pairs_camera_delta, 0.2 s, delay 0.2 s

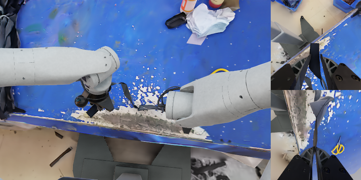R 205 89 805, 28 18 94, 16 -98 14, 4. L -145 61 780, -18 48 86, -71 -67 23, 33. Camera 902, 0 -31 -95

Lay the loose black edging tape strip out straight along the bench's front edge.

R: position x=+0 y=+0 z=+0 rotation rx=+0.1 ry=+0.0 rz=+0.0 grip=-4 | L: position x=-19 y=-11 z=+3 rotation rx=+0.3 ry=+2.6 rz=+8.6 grip=-33
